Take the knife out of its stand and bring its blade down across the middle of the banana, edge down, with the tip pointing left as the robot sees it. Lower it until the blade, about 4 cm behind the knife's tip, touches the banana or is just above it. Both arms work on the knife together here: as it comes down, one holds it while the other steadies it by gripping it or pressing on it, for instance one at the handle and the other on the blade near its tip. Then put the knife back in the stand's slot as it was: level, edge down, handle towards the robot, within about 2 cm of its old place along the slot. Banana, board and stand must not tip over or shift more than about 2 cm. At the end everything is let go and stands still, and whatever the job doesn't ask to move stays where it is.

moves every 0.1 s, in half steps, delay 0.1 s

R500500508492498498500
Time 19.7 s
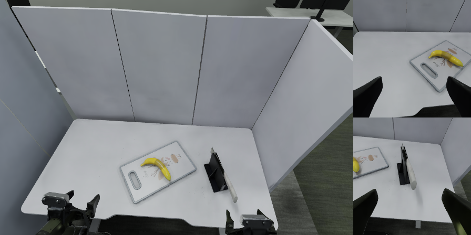C547 R561679301503551586600494500100 L422678315518552584598491484100

R498500516486498496500
R498500532474494495489
R497498545469492494489
R498502557465490493487
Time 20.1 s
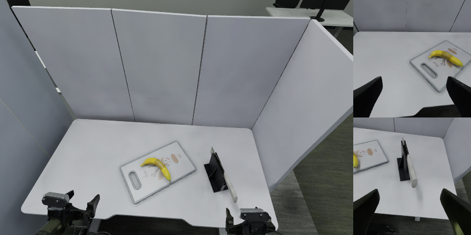C547 R561681303502561580600493503092 L422678315518552584598491484100

R500504564465488493492
R502512571464488495488
R504520573464488497491
R503530575465488499488
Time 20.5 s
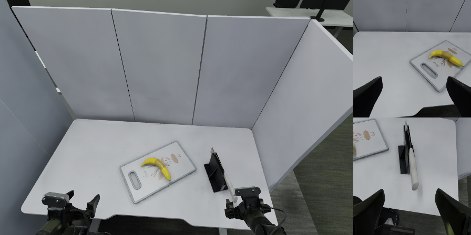C547 R561683312500578563599492510076 L422678315518552584598491484100

R504534571467488500492
R504526555479492501500
R505522545483494502492
R504522538487494503492
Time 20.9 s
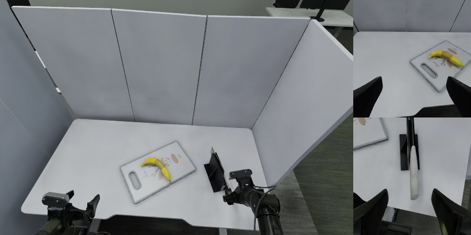C547 R562688321496589546598495518065 L422678315518552584598491484100

R505522536487494503500
R504518532489496501500
R504512526494498500500
R505508522496498501500
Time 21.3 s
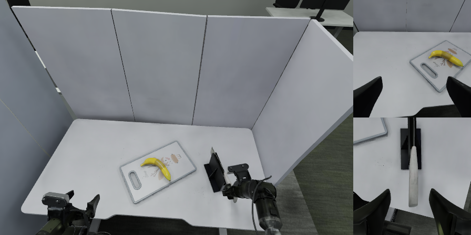C547 R562692325494593537598498521059 L422678315518552584598491484100

R505508520
R505508520498498501500
R503508521496498501500
R503508521
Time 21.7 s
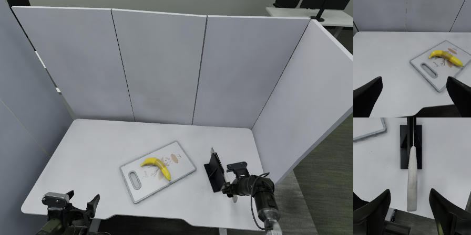C547 R563695327493594533598499522059 L422678315518552584598491484100

R502504517
R503500513
R501498511
R502496509
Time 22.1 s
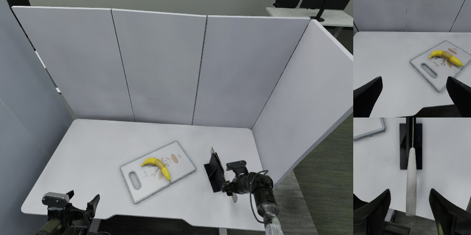C547 R563696328493595531598500522059 L422678315518552584598491484100

R502496509
R502496509
R502498507
R501498504
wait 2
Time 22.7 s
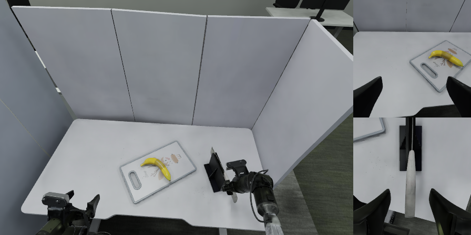C547 R563696329493594532597500522059 L422678315518552584598491484100

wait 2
R499516504500500500493
R498530508500500500493
R496546509500500500491
R494554507500500500494
R494548507500498500491
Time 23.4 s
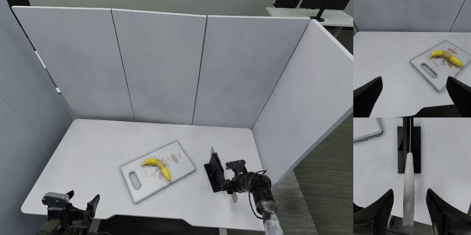C547 R563700331493594533598499521048 L422678315518552584598491484100

R495538505500498500493
R493526502500498500493
R494518498
R495512497498498499462
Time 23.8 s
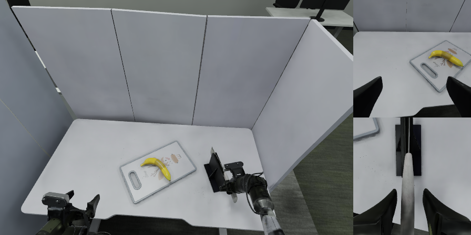C547 R563705333494594534598499521038 L422678315518552584598491484100

R493510494498498499463
R494508492498498499479
R496508493496498499483
R496508493496498499483
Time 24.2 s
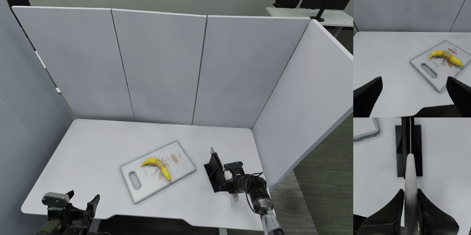C547 R563706333494594535598499521018 L422678315518552584598491484100

R496508493496498499483
R496500493
R498492491
R500478492
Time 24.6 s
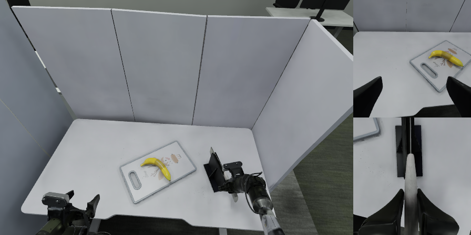C547 R563706334494594535598499521018 L422678315518552584598491484100

R500462494
R501450496
R502442501
R503436505
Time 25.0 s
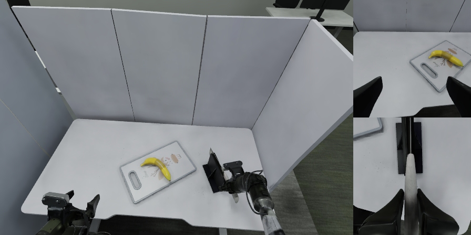C547 R562702332493595531597500522018 L422678315518552584598491484100

R504434507506500500490
R505432505506502500490
R505430505506502500490
R503436505
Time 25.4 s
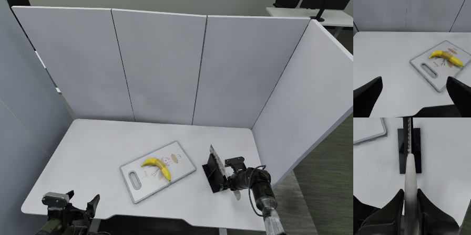C547 R562694332492595531597501523018 L422678315518552584598491484100

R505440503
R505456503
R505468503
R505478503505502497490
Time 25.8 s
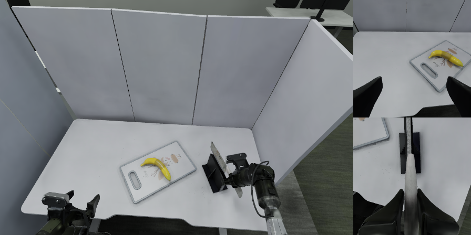C547 R562688332492595531597501523016 L422678315518552584598491484100

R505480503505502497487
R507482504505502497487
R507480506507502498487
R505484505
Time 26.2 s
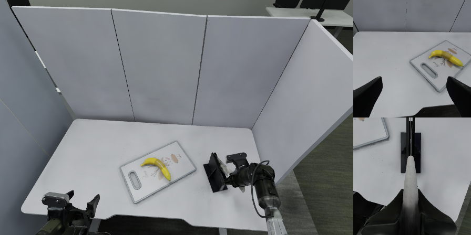C547 R562688332493595531597500523015 L422678315518552584598491484100

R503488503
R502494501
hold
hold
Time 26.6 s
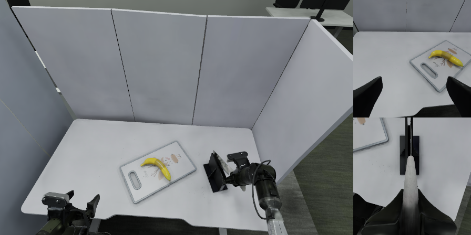C547 R562686333493594533597499522015 L422678315518552584598491484100

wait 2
R494500509500492500490 L507496504498506501500
R487500519501484498490 L513494507497512505500
R474502535501470496490 L525488517494520509494
R466506545502458494490 L535480524491528510494
R460510552502452494490 L543474532491534512492
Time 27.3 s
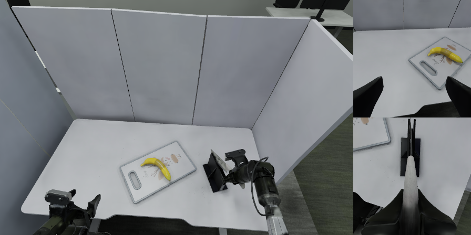C547 R561685335492594533595497531015 L424678316521556580598494479096

R454510556503448495490 L546472539493538513495
R451512560505448497490 L549474544493540511493
R451514560507448498490 L550474546494540509495
R450516557507448498490 L553478551496540509492
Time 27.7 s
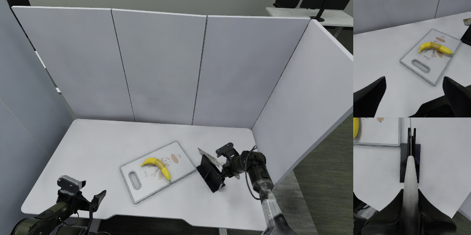C547 R556687344488594531583493555015 L430675321532563571591499460087

R448516557506448500490 L554480555496540507494
R447520554504448499490 L555486560497540505492
R447522552504446499490 L556488564497540505494
R448522550504448499490 L559496569497540503491
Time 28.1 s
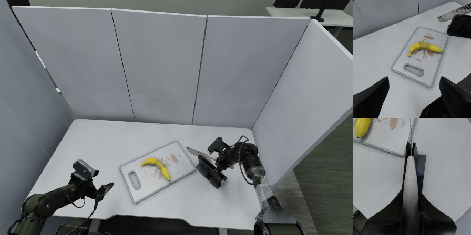C547 R551689354482594530565489575015 L438674329543568559580501440077

R450522551504448501490 L559500573499540504494
R462518536503464503490 L542500552501528502500
R465516532503466503490 L542506552502526501493
R463518532503466503490 L546512560500526500493
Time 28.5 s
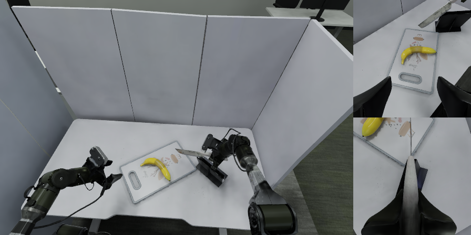C547 R546691362475593527545487588015 L445675338551571548567502426069

R465516530502468501490 L543514557500526500500
R463516530501466502490 L545520559502524499493
R463516532501464502490 L548528562502526499493
R464516528501466502490 L545526557502524499500
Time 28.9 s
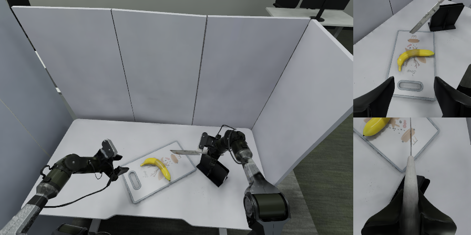C547 R542693368472593524529484594015 L451679346557573539556500417059

R462518527501466502490 L545532557502522499493
R461518529501464504490 L545538557502522499493
R464516526501466504490 L542538552502520499500
R462516527501466504490 L541544550502518499494
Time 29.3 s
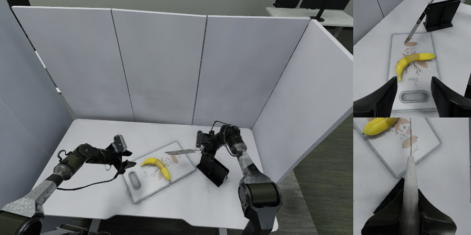C547 R538696375468592521511481598015 L457686355561573531545500411052

R462516527501464504490 L541548548502518501494
R462516525501466504490 L538548543502516501500
R466514520501468504490 L534544538502514499500
R469512517499472504490 L529538532502512499500
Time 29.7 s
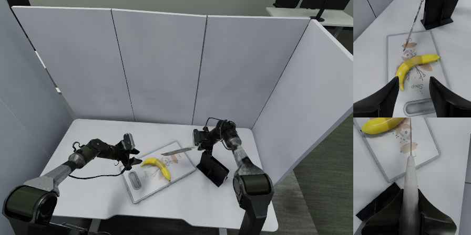C547 R534698381464592518493479597015 L462694362563573525536501407046

R470510513498476506490 L526532525501510498500
R473510509497480505490 L524526521501508498500
R476510504497484505490 L518520517
R479508501497486505490 L517516515502504499494
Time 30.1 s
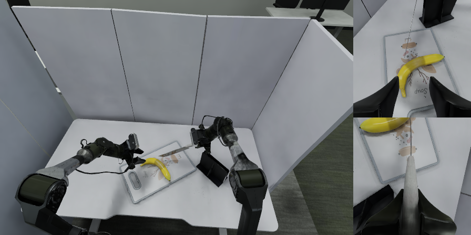C547 R531699385462592514482477596015 L465700365564573522531501405046

R481506501497488505490 L515514512501504498494
R481506501497488505490 L515514512
R481506501497488505490 L515516512500504500500
R480508499497488505490 L514516510
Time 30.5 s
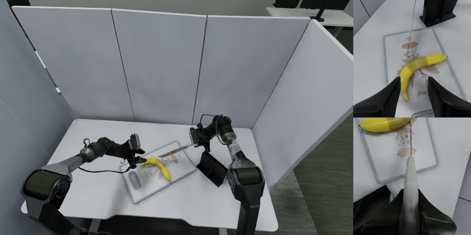C547 R530700387461591513477477595015 L466703367564573521530501405041

R483506495497490505490 L513510507
R485506494497494505490 L511506507
R487504493497496505490 L509502504
R487504493497498505490 L509500504
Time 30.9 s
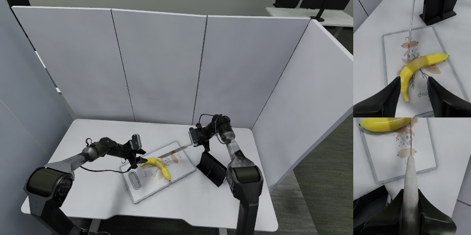C547 R529700388461591512474477594015 L466704368564574521529502404041

R487504493497498505490 L509500504
R487504493497498505490 L509500504
R489504493 L506500502
R493506494
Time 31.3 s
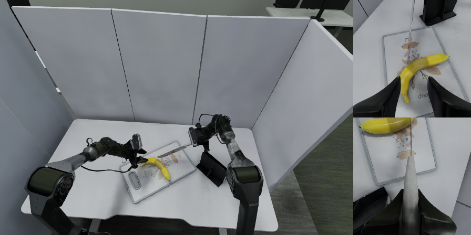C547 R528700387459591512474476594015 L467704368565574521529501404041

R498506493
R499506496
R501502498
R501500498
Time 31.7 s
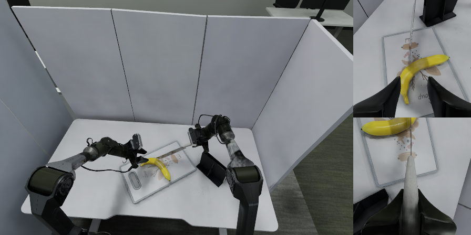C547 R527700387459590510474477594015 L468704368565573521529501404041

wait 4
R502486499499506502490
R507472498497512505490
R518462488496522509490
R525454482493530511490
R542454474493540513490
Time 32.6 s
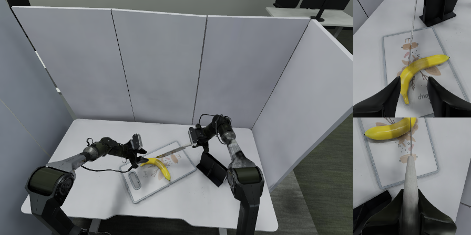C547 R528698385457590510479479595015 L468704368565573521529501404041

R551460470490546514490
R557466465492548516490
R560470466494550517490
R562474469497550520490
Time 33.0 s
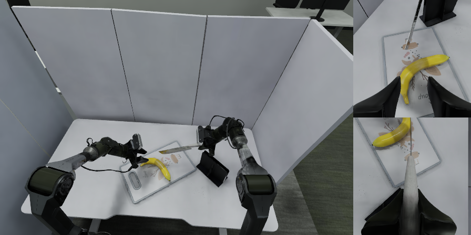C547 R535692377453587513502486599015 L468704368565573521529501404041

R562476469496548522490
R562480467498548522490
R563482465500548523490
R568486462500548523490
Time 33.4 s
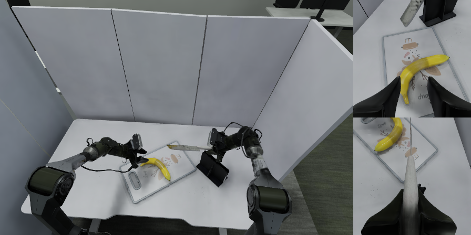C547 R544690369448582522528492596015 L468704368565573521529501404041

R573490459500548523490
R573496457501546521490
R571500458502544517490
R555500471503532511490
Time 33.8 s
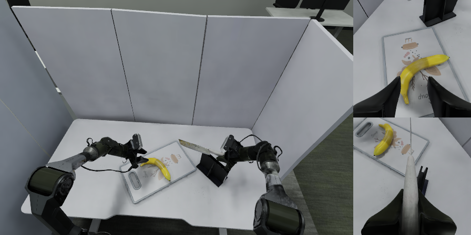C547 R554689359445576535552499585015 L468704368565573521529501404041

R550502476502528509490
R545504479502524507490
R543504478502522507490
R536502480503518505490
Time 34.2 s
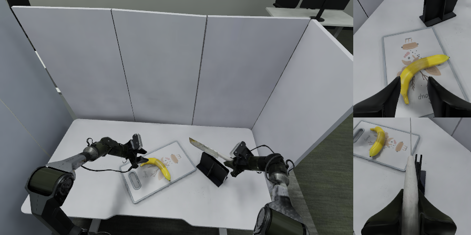C547 R561690354447573543565503576015 L468704368565573521529501404041

R530500487501514502490
R523500490501512502490
R521502489501510502490
R520502489501508502490
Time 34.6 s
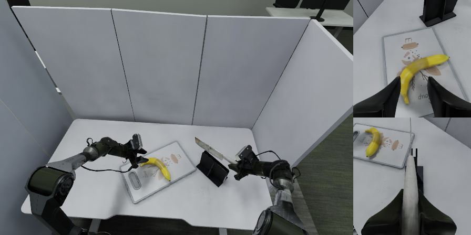C547 R565691351448572547571505571015 L468704368565573521529501404041

R519502490501508502490
R517500490501508502490
R513500491499506502490
R508498494
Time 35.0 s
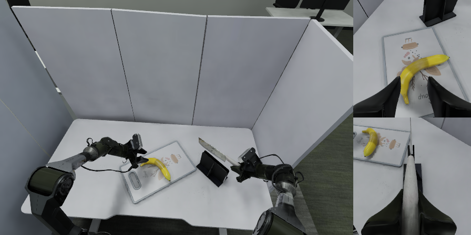C547 R568692350450571549574506567015 L468704368565573521529501404041

R505498497
R503498497
R503498497
R501498496
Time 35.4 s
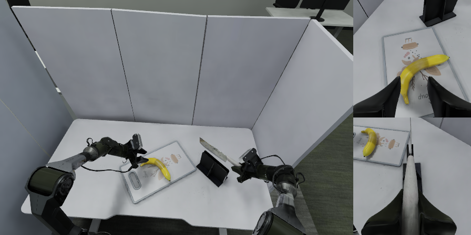C547 R568692349450571549574506567015 L468704368565573521529501404041

hold
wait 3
R500506500
R499512498501498498490
R498520499
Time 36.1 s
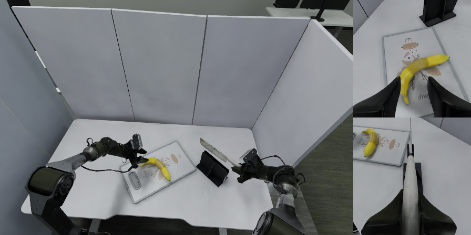C547 R568692349450571549574506567015 L468704368565573521529501404041

R499526502
R503528505501500498490
R504532507
R504538507498500499490
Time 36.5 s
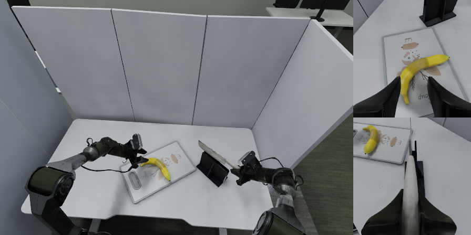C547 R567695348449571548573506568015 L468704368565573521529501404041

R504540507
R504538507
R502534507498502499490
R503532505
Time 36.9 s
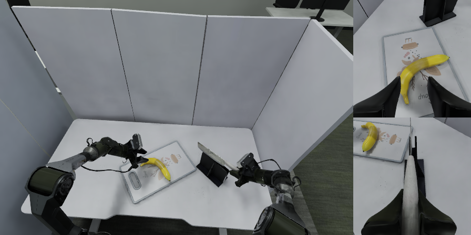C547 R567699348448570548573507568015 L468704368565573521529501404041

R506536502
R506538500495502497490
R507542498493500496490
R507544498493500496490
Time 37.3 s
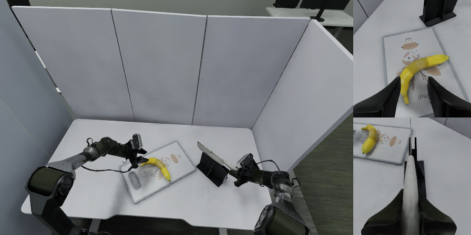C547 R566700349447569549573507568015 L468704368565573521529501404041

R509542496491500496490
R510540494491502494490
R510538492491502494490
R510536492491502494490
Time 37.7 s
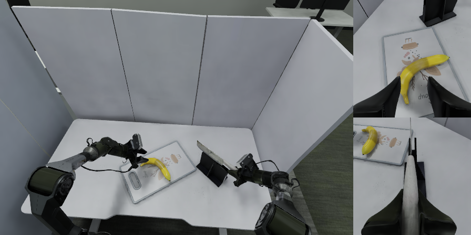C547 R566701350446567550573508568015 L468704368565573521529501404041

R510536492492502492490
R510536492490500491490
R510534492491502494490
R510528494491502494490
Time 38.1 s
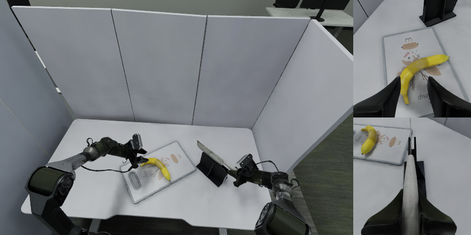C547 R567703350447569550573508568015 L468704368565573521529501404041

R503514495
R495486505
R492480506505498505490
R492482506505498503490
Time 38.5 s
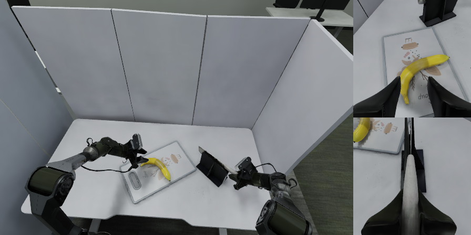C547 R569708348451574546574508567015 L468704368565573521529501404041

R494484507
R497486505
R499490504
R499494502
